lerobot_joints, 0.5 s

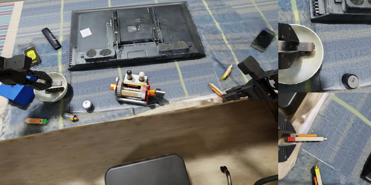R joints -47 -96 50 -120 -85 64 8, 371 -421 37, 23 13 -96, 50 -86 0, 24. L joints -76 58 -69 -62 5 -8 -82, 555 383 80, 16 -30 -94, -97 13 -21, 21. Camera 184 30 691, 38 -7 -92, -17 -98 0
{"right_j1.pos": -47.2, "right_j2.pos": -96.3, "right_j3.pos": 50.5, "right_j4.pos": -119.7, "right_j5.pos": -84.7, "right_j6.pos": 63.9, "right_j7.pos": 7.8, "right_grip.pos": 23, "left_j1.pos": -75.9, "left_j2.pos": 57.8, "left_j3.pos": -68.6, "left_j4.pos": -61.5, "left_j5.pos": 4.8, "left_j6.pos": -7.9, "left_j7.pos": -81.5, "left_grip.pos": 20}

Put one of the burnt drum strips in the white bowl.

{"right_j1.pos": -45.7, "right_j2.pos": -95.5, "right_j3.pos": 52.4, "right_j4.pos": -119.2, "right_j5.pos": -83.4, "right_j6.pos": 61.5, "right_j7.pos": 6.7, "right_grip.pos": 0, "left_j1.pos": -73.8, "left_j2.pos": 57.0, "left_j3.pos": -69.2, "left_j4.pos": -59.9, "left_j5.pos": 4.5, "left_j6.pos": -9.5, "left_j7.pos": -78.9, "left_grip.pos": 30}
